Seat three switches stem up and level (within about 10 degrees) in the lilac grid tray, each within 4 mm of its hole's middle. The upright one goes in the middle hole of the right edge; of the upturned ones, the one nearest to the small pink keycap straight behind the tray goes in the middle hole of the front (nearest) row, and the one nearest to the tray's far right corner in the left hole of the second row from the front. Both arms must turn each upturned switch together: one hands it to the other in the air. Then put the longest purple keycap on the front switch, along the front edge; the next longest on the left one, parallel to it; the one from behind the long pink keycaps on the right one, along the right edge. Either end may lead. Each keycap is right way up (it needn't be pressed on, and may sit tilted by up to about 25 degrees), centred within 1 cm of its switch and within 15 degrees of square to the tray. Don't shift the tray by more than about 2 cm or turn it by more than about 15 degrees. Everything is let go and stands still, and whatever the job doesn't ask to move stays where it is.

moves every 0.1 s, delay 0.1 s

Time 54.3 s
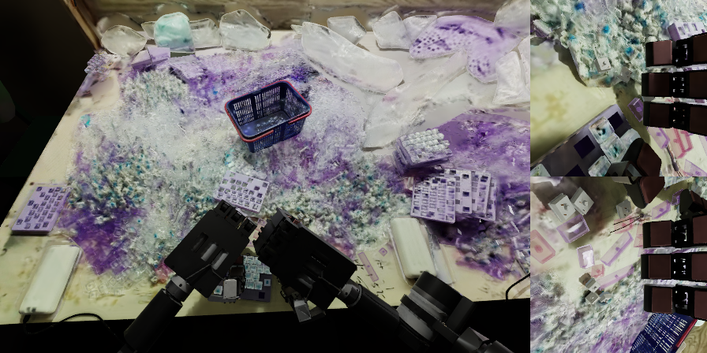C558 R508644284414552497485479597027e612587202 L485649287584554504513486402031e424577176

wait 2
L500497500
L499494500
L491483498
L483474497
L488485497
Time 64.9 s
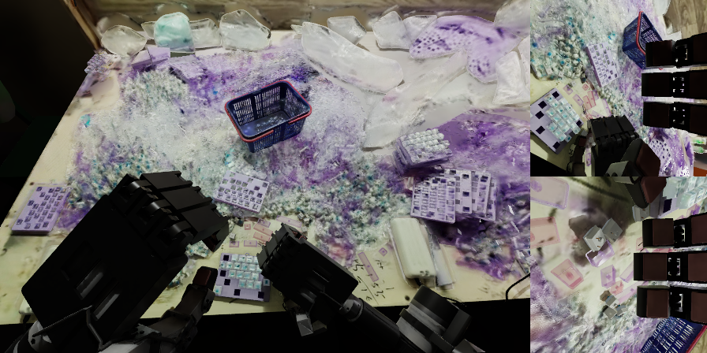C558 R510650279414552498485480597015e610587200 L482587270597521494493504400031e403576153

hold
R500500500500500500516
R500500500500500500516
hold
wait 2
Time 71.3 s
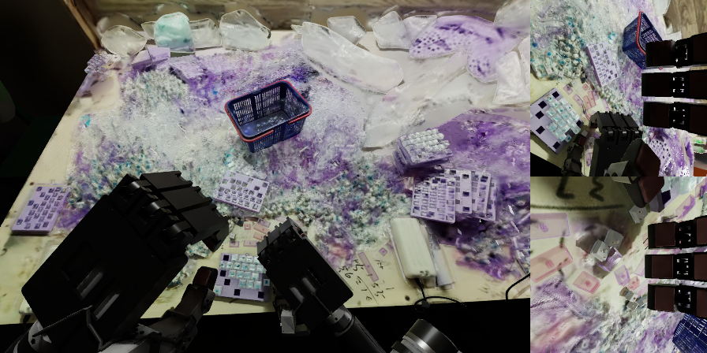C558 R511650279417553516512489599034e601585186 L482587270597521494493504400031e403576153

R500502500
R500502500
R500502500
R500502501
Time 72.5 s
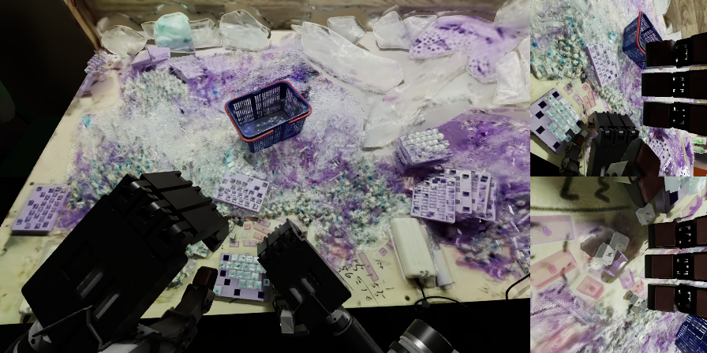C558 R511652279417553516512489599034e600585187 L482587270597521494493504400031e403576153

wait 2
R500500501
R500500502
R500500501500500500486
R499500500500500500486
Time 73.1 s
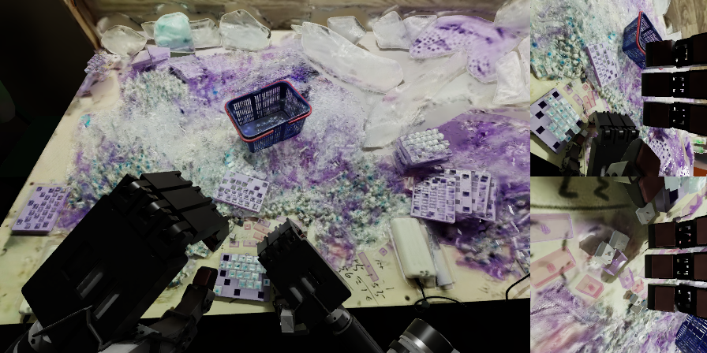C558 R511652279417553516512489599027e600585187 L482587270597521494493504400031e403576153

R499501500
R500500500
hold
hold
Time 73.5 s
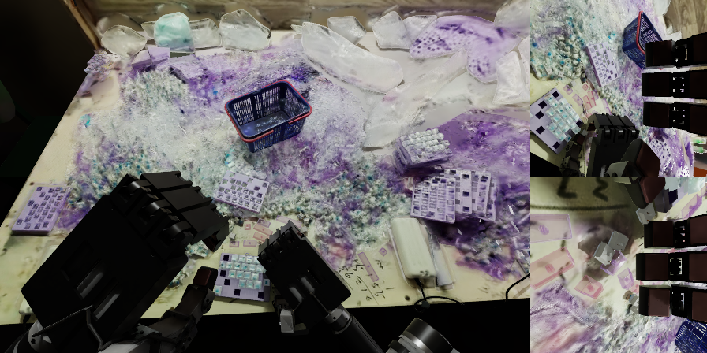C558 R511652279417553516512489599020e600585187 L482587270597521494493504400031e403576153

R500499500
R500496500
R500488500
R500481500
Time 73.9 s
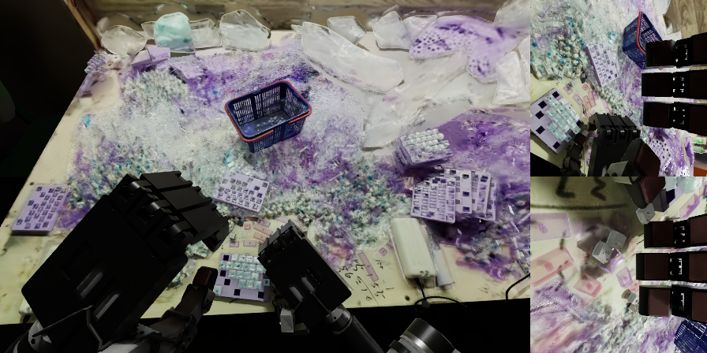C558 R511650280417553516512490599020e601585187 L482587270597521494493504400031e403576153

R500489500
R500498500
hold
hold
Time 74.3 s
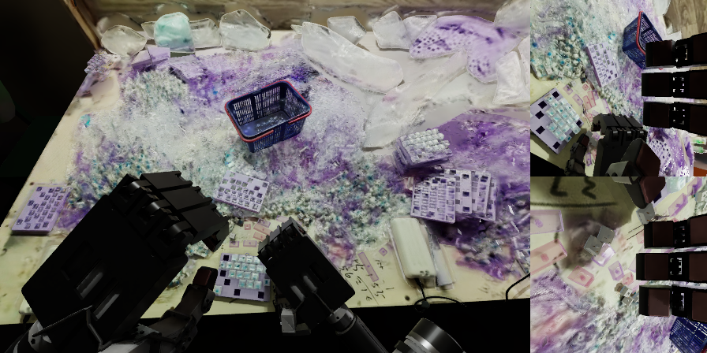C558 R511646280417553516512489599020e603585184 L482587270597521494493504400031e403576153

hold
R503498499496501504500e504500497
R508494496487505513500e511499489
R513487492478508522500e518498480
R512478485472508529500e523496475
R508471481472507531500e525495474
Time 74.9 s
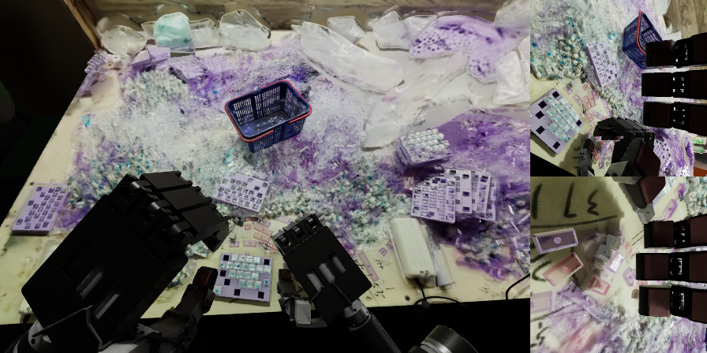C558 R514642277406533511519521596020e608584179 L482587270597521494493504400031e403576153

R505470480477505527500e521494478
R502479486485503517500e513496485
R501492494495501505500e505498494
hold
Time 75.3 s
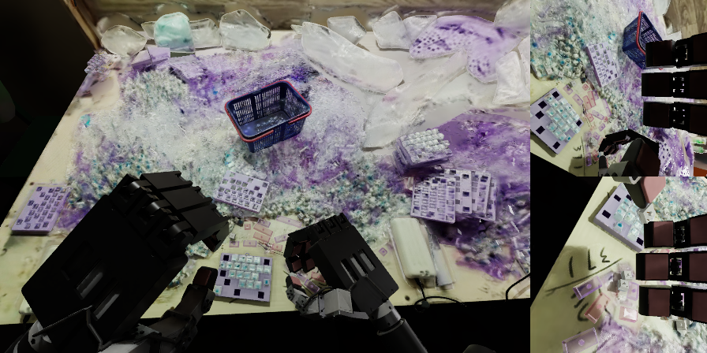C558 R516631270401505512513554583020e616582171 L482587270597521494493504400031e403576153

hold
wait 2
R498500499498500502500e500500501
R493497496494501508500e498500500
R486493493488503516500e494499498
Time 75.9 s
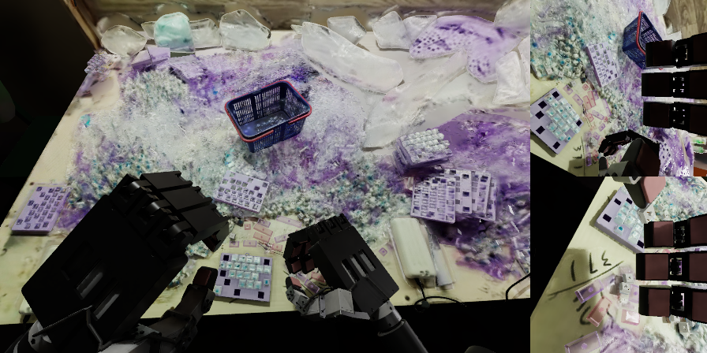C558 R515631270401501512511557582020e616582170 L482587270597521494493504400031e403576153

R481489490483504522500e490499496
R478485489479505527500e488498495
R477481491475506531500e486498494
R478477493473507535500e485497493
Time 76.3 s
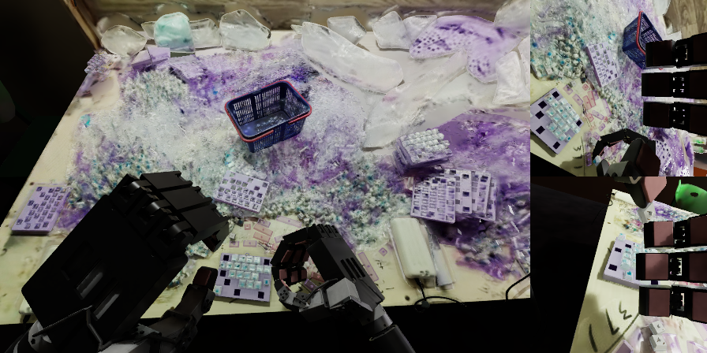C558 R506625265408470524490579560020e612582169 L482587270597521494493504400031e403576153

R481475496472509537500e484497493
R486476500472510537500e484496493
R491478503472510537500e484496493
R495482506474510534500e484496493
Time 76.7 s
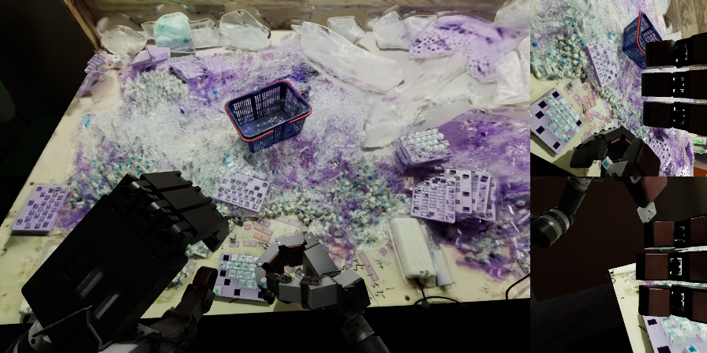C558 R499614264441443557447581527020e605580165 L482587270597521494493504400031e403576153

R499487507476511531500e485496494
R501492507478510528500e488496495
R502496505482508523500e490497496
R502498504487506516500e493497496
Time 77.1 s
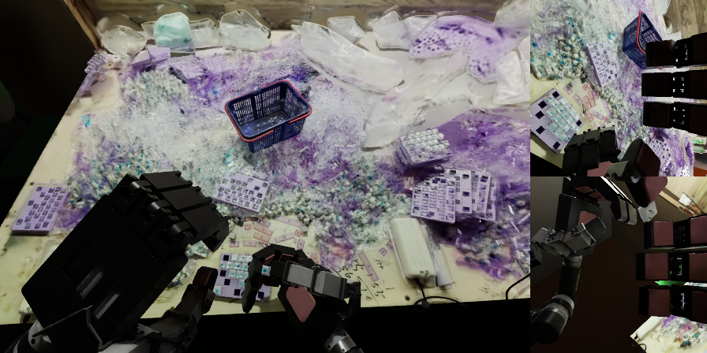C558 R499608268478450584417555512020e599579163 L482587270597521494493504400031e403576153

R501500502493503509500e496498498
R500500501498501503500e499499499
hold
hold
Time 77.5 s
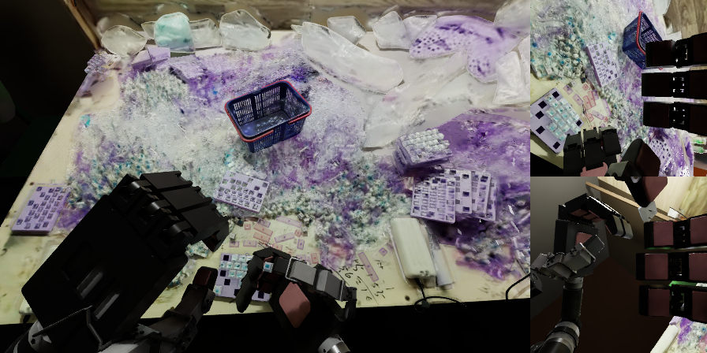C558 R500608269487457589412547510020e597578162 L482587270597521494493504400031e403576153

hold
hold
L505505501e506500501
L519516502e518499506
L535527503e528499511
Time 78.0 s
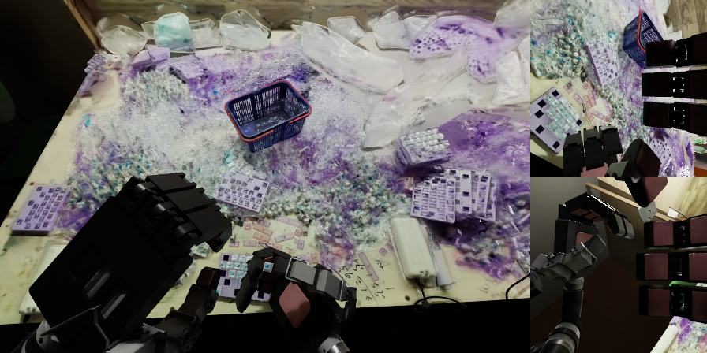C558 R500608269488457589412547510020e597578162 L484589270597522494493504400031e406576154

L545528501e533498514
L543521498e531496512
L529513497e520497508
L512504499e507499503
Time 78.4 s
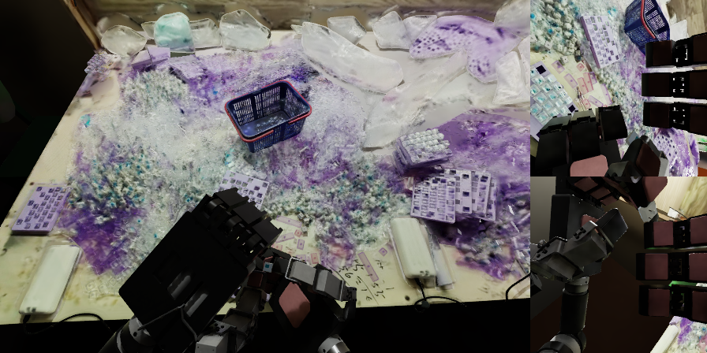C558 R500608269488457589412547510020e597578162 L501600270597522494493504400032e417575159

L502500500
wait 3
L501500500
L502501501500501502500
L502501501499502503500
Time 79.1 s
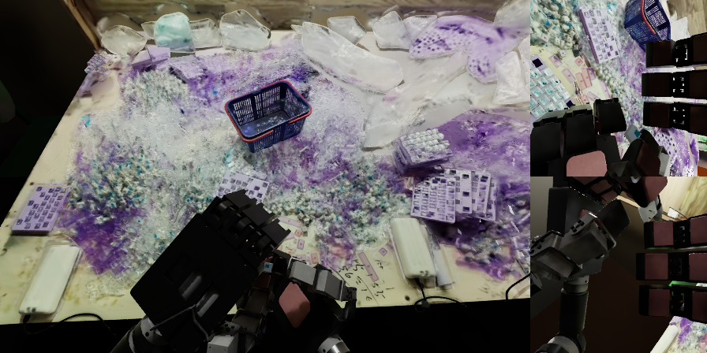C558 R500608269488457589412547510020e597578162 L503601270597522494493504400032e419575160

L501501501499502503500
L501501501500502503500
L501501501500502503500
L501501501499502503500
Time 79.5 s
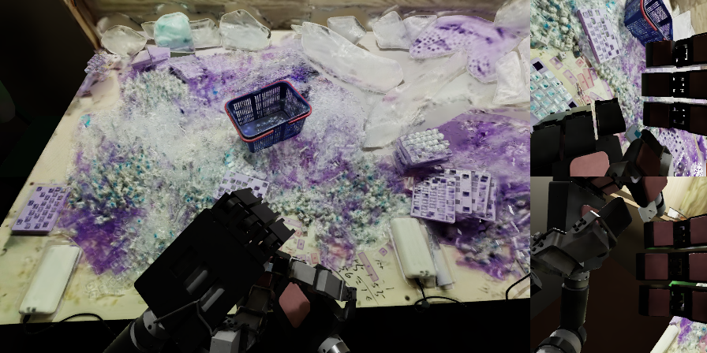C558 R500608269488457589412547510020e597578162 L503601271596526490489502401032e417576161

L502501501499502503500
L502501502500502503500
L501501501e490506506
L501502500e492504504
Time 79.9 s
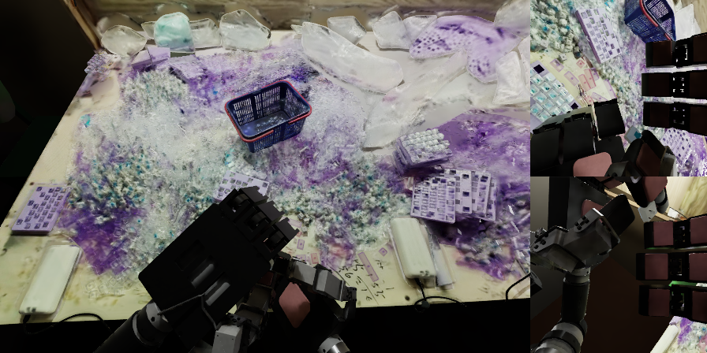C558 R500608269488457589412547510020e597578162 L504602271595530487487500401032e415577163

L501502499
L501502500
L501502500
L501502500
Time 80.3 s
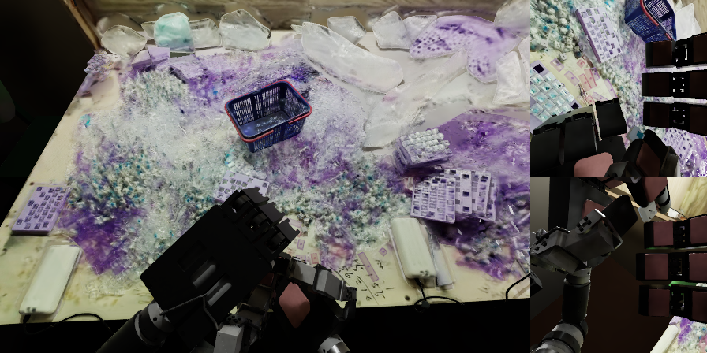C558 R500608269488457589412547510020e597578162 L504603271594530487486500401032e413578164

hold
L500501500
L500502500
L501503500
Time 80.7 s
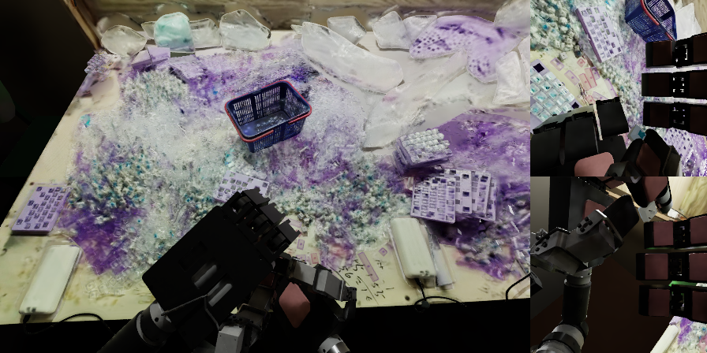C558 R500608269488457589412547510020e597578162 L505603271594530487486500401032e413578164

hold
hold
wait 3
L500500500499500500481
L500500500499500500481
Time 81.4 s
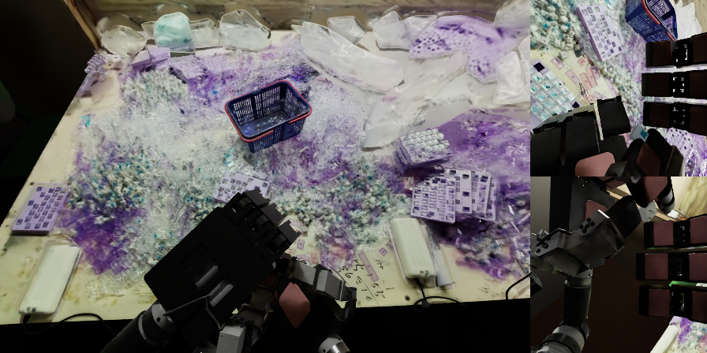C558 R500608269487457589412547510020e597578162 L505604271594530487486500401022e414578164

hold
hold
hold
hold
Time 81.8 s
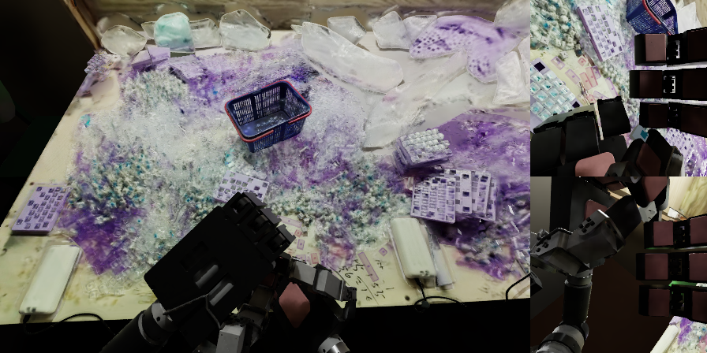C558 R500608269488457589412547510020e597578162 L505604271594530487486500401013e414578164

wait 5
R500500500500500500517
R500500500500500500517
hold
hold
hold
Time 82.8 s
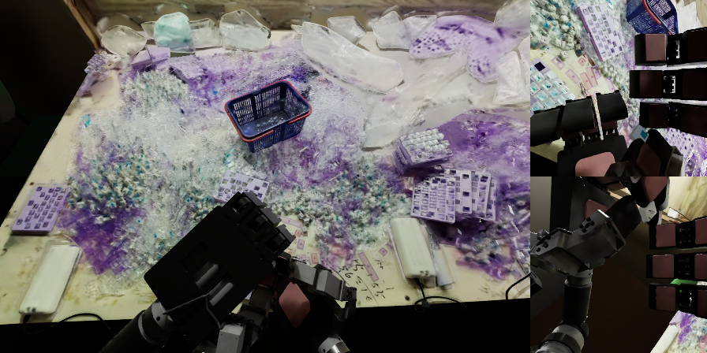C558 R500608269488457589412547510035e597578162 L505604271594530487486500401013e414578164

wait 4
R501500499
R502500499
R502502499
R502503499
R502506499
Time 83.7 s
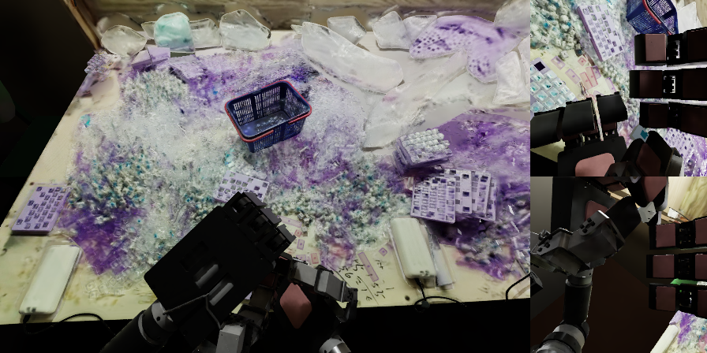C558 R500609268488457589412546510036e598578162 L505604271594530487486500401013e414578164

R502508499
R502509499 L499496501
R503510498 L498492501
R502506499 L498495500
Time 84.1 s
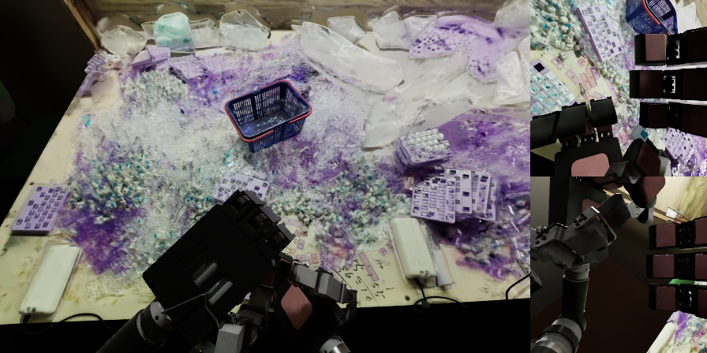C558 R501612268488457589412546510036e600580165 L504603271594530487486500401013e413578164

L495498500
L493497500
L492497500
L492498500
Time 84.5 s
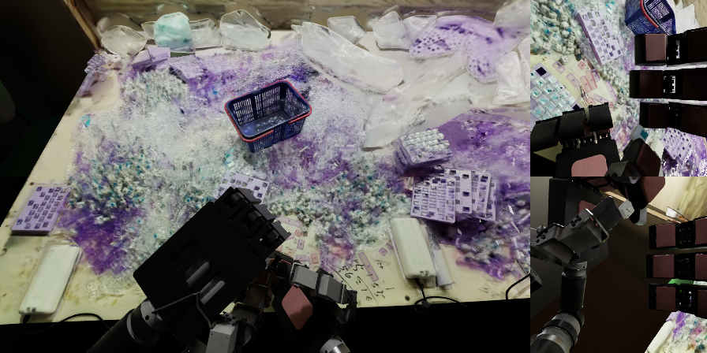C558 R502613268487457589412547510036e601580165 L502601271594530487486500401013e411579163

L493498501
L494498501
L495498500
L495498500
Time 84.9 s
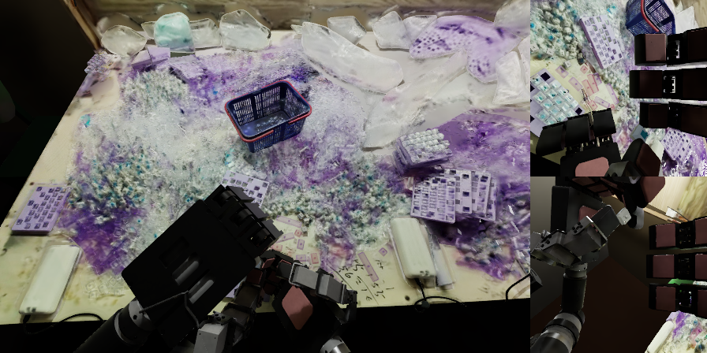C558 R502613268487457589412547510036e601580165 L499600271594530487486500401013e409579163

L496499500
L496499500
L496499500
L497499500
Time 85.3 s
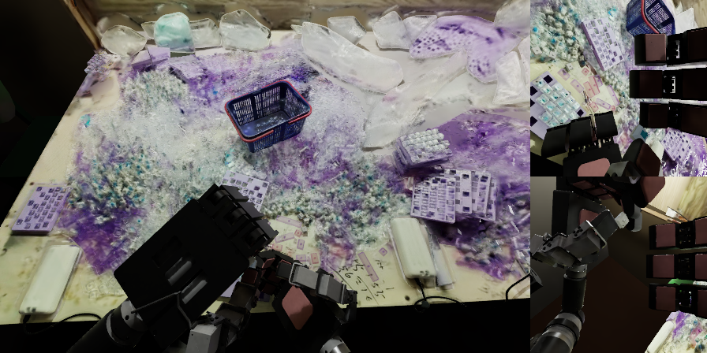C558 R502613268487457589412547510036e601580165 L498599271594530487486500401013e407579162

L497499500
L497499500
L498499500
L498499500
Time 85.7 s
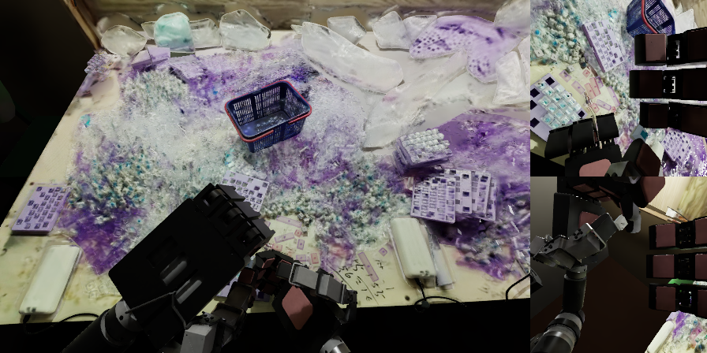C558 R502613268487457589412547510036e601580165 L496599271594530487486500401013e406579162

L498500500
L498500500
L498499500
L497499501
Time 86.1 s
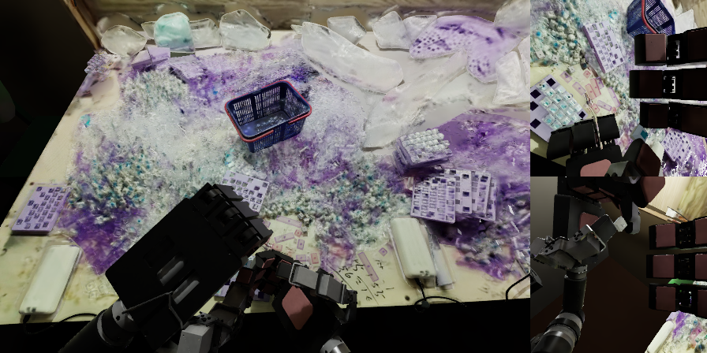C558 R502613268487457589412547510036e601580165 L496599271594530487486500401013e406579162

L497499501
L498499500
L498499500
L498500500
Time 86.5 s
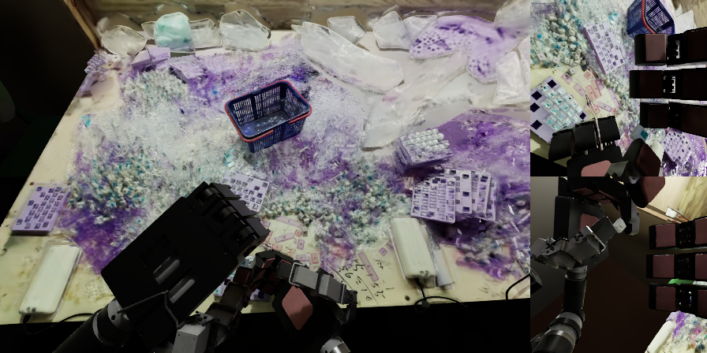C558 R502613268487457589412547510036e601580165 L495598271594530487486500401013e405580162

hold
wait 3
R500500499501499498500e502500500
R501499498507497493500e506502502
R502497498514494486500e512503505
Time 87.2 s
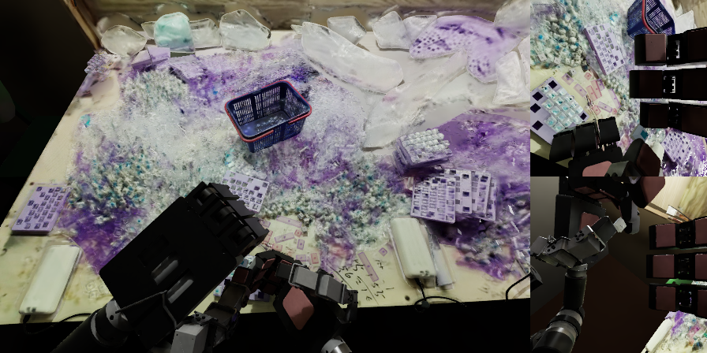C558 R502613267485455588413549510036e602580166 L494598271594530487486500401013e405580162

R503499496520491478500e517504507
R505501495525490473500e522505508
R508506494529489468500e526505510
R513511494532488464500e530504511
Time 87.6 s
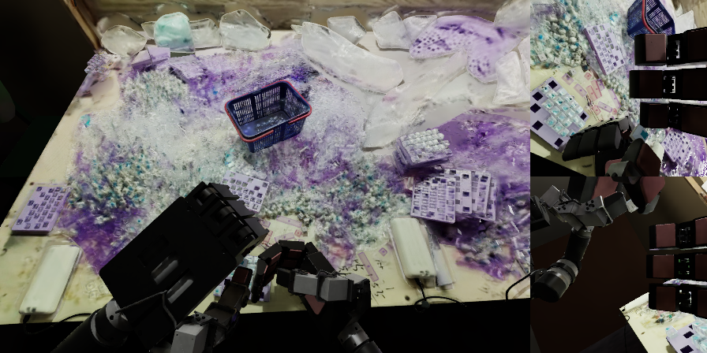C558 R503613265454439564433572521036e610582169 L494598271594530487486500401013e405580162

R518516495536488461500e532503512
R524519499538488460500e533502513
R530522503539489459500e534500513
R536522508540490459500e534498513
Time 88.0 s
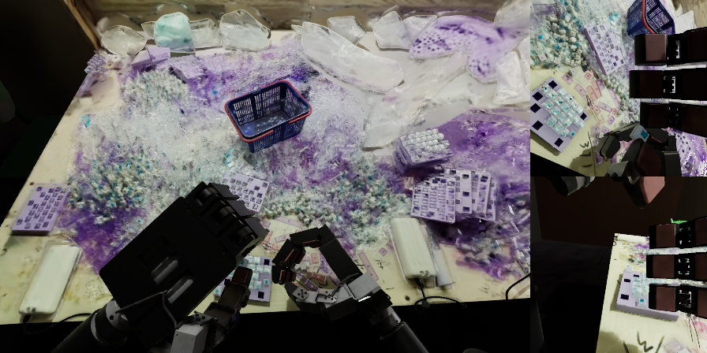C558 R512621264412456518473577558036e624583175 L494598271594530487486500401013e405580162

R540520512539490460500e534497512
R542515516539491463500e532495512
R542510518537492466500e529495511
R539506518533493469500e526494509
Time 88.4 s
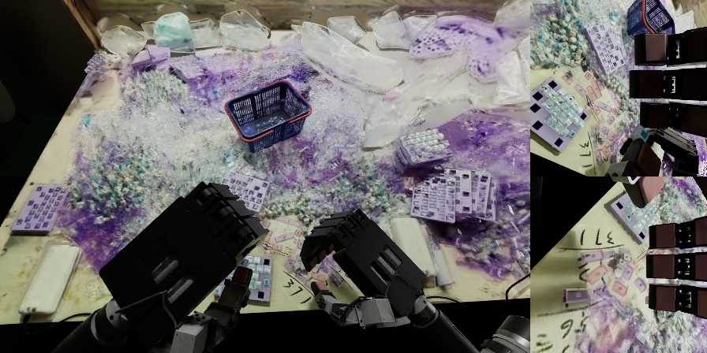C558 R529629269401512492497535594036e637582180 L494598271594530487486500401013e405580162

R534501517529494474500e522494508
R527498514524495480500e518495507
R519497511517497486500e513496505
R511497506510498492500e508497503
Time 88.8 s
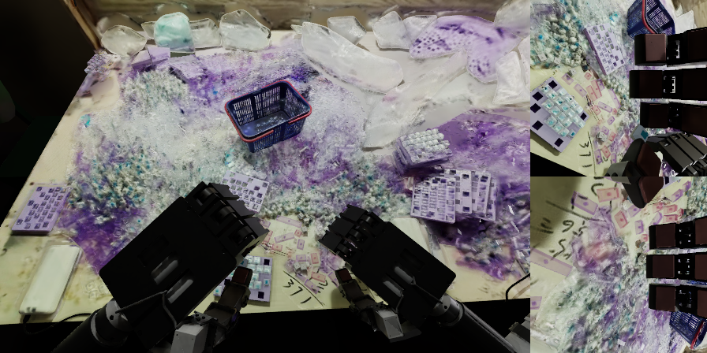C558 R542630276413549497494495600036e646579184 L494598271594530487486500401013e405580162

R504498502504499497500e503499501
R502499501
hold
hold
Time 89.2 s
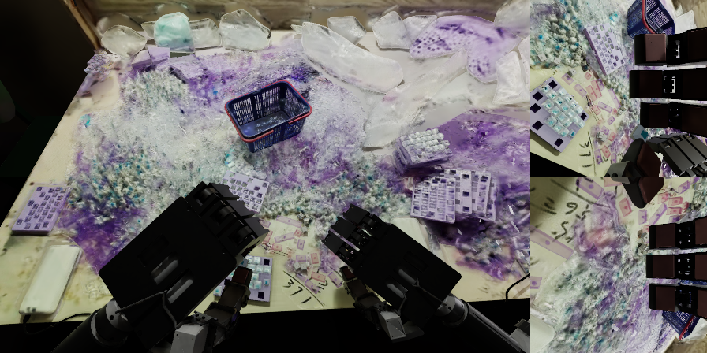C558 R544630277415553498492490599036e648579184 L494598271594530487486500401013e405580162

hold
hold
hold
hold
hold
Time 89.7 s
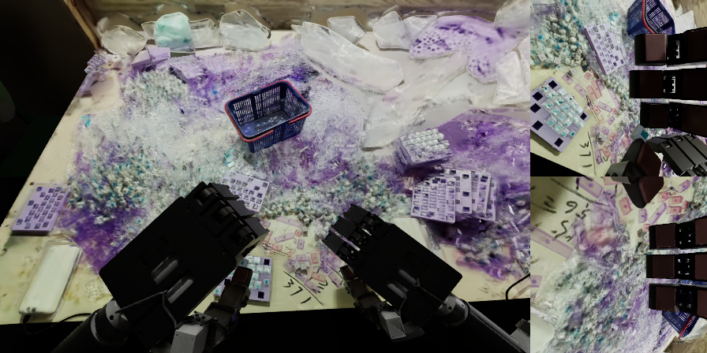C558 R544629277415553499492490599036e648579184 L494598271594530487486500401013e405580162

L498506502501499502500e501500501
L494522507503498505500e505499501
L489540510504496507500e511498503
L484554510504494509500e515497503
L482560505504493510500e517496503
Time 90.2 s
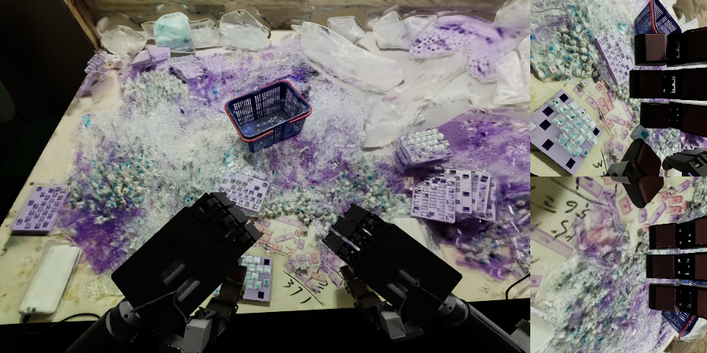C558 R544629277415553499492489599036e648579184 L490611275592540493491504400013e408579163

L482560499503493509500e518496503
L484555492503494508500e517496504
L488545489502495507500e515496504
L493533488501496504500e512497503
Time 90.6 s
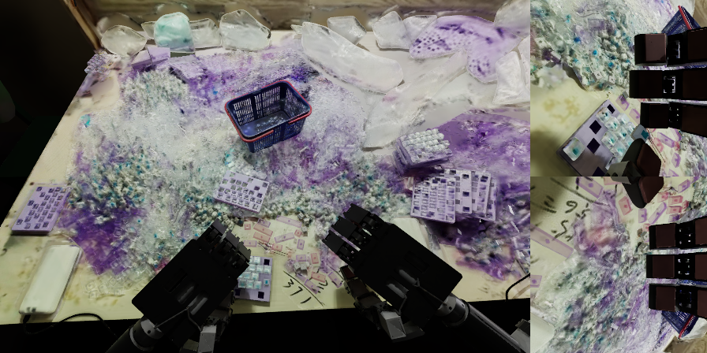C558 R544629277415553499492489599036e648579184 L482636273585553505500510400013e415577164

L496519492501497502500e507498502
L499507497e502499500
hold
hold
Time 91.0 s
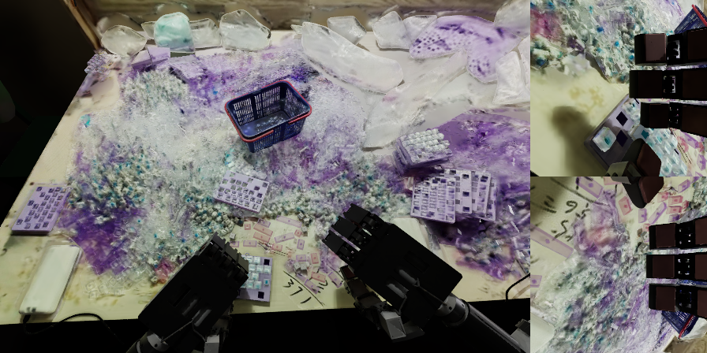C558 R544629277415553499492489599036e648579184 L481643270583555509503511401013e418577165

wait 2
L500500501499500501500
L500500501499499502500
L500501500
L500502500
